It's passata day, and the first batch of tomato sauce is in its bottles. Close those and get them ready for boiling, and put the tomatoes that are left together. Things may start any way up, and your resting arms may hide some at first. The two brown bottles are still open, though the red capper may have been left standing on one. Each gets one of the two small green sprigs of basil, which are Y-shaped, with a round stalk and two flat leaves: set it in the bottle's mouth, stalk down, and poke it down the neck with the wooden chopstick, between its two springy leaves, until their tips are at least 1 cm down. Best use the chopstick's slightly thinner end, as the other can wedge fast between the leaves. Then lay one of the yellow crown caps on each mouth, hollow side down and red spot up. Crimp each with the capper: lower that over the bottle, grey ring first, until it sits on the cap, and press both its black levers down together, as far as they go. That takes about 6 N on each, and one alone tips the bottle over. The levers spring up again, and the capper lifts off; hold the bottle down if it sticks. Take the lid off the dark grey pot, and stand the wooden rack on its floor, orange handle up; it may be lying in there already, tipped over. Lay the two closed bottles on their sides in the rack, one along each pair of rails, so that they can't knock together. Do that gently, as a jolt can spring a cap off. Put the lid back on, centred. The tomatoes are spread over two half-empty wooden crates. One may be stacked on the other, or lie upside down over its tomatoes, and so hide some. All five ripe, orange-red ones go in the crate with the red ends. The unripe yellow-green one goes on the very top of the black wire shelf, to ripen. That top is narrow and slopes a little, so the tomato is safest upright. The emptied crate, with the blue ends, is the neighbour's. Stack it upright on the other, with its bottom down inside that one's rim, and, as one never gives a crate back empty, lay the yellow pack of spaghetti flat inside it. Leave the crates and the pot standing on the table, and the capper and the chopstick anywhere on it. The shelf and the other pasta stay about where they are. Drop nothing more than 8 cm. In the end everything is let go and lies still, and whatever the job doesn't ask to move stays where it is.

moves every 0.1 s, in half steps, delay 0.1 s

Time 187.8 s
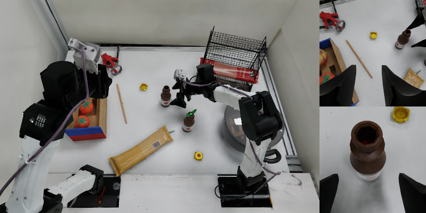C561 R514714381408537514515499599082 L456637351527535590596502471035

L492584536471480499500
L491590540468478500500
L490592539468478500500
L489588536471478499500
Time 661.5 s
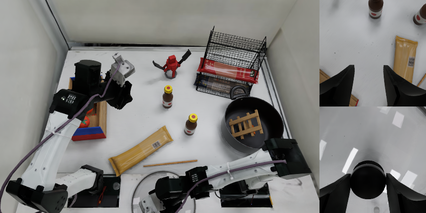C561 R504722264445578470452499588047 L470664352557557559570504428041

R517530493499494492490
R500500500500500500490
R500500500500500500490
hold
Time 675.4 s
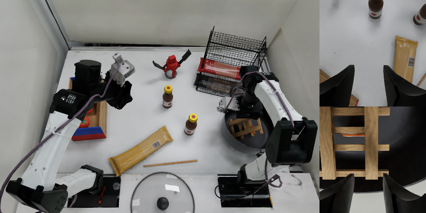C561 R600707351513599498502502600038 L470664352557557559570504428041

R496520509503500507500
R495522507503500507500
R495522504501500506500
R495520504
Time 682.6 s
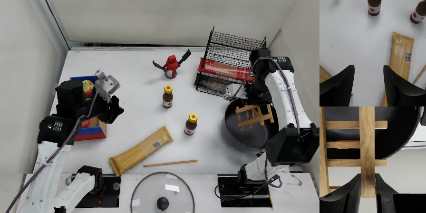C561 R600685353510599505502495600018 L462666340560545566573502432040

R499408494529502493490 L524510451524524458500
R496410495529504493490 L547504474528530456500
R480434493528512502490 L564502496530536457500
R469454493528520509490 L567492503534536458500
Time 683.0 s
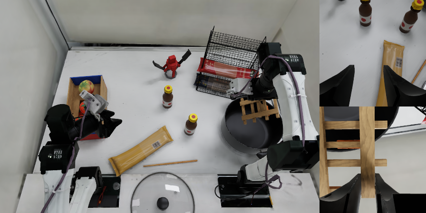C561 R600673353511598518502481598018 L463670333569526568571497429040

R455474491528528519490 L561480506538534460500
R444484493529534528490 L554474506539530461500
R437488495531538536490 L547470506537526465500
R431494501532540542490 L541470504536522466500
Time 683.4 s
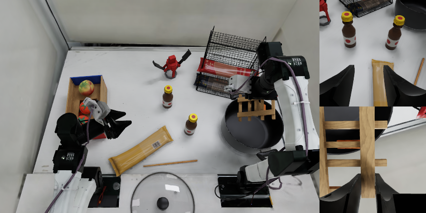C561 R595669350508596526514473595018 L471674335581504559559495420040

R431502505530542545490 L533466501532518471500
R427504510527542548490 L526470501526514477500
R424504511526540550490 L516472499518508485500
R422500514525538552490 L510478497511504491500
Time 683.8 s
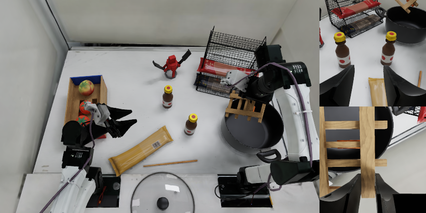C561 R586669348497593535536468588018 L475673336585487552552498415040

R420498513524538553490 L505486496506502495500
R419496514523536558490 L504496498
R418496513520536558490 L504502498
R416494515519534560490 L504506498
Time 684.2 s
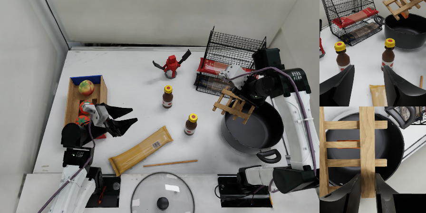C561 R577669347485589543557472578018 L476670336585482550551502414040

R413492517518532561490 L504508498
R413492517515530562490 L503508500
R411490516511528564490 L503508500
R410486517510526566490 L503508500
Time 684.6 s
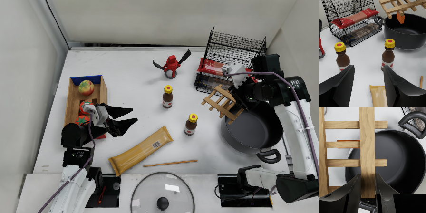C561 R568669346473583549573485566018 L476670336585482550551502414040

R407484518509524567490 L503508500
R405482517507522566490 L503510500
R405480517505520567490 L503510500
R405476517503518568490 L503510500
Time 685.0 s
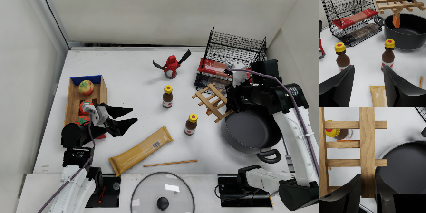C561 R559669346460575552583505556018 L476670336585482550551502414040

R406476515501516569490 L503510500
R406474512501514569490 L503510500
R404470511498510569490 L503508500
R403468510496508568490 L503506500
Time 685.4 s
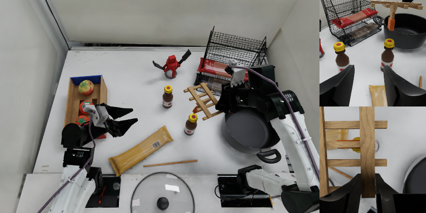C561 R550669345447566553584530546018 L476670335585482549550501414040

R403464510493506569490
R404464508492504568490
R403462506489502568490
R404460504487500567490
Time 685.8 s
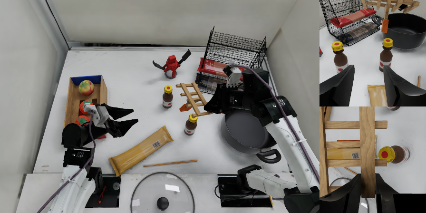C561 R540669345435556551576554536018 L476671335585482549550501413040

R406460502486496566490
R408462499484494565490
R407468496481490562490
R406476495479486561490
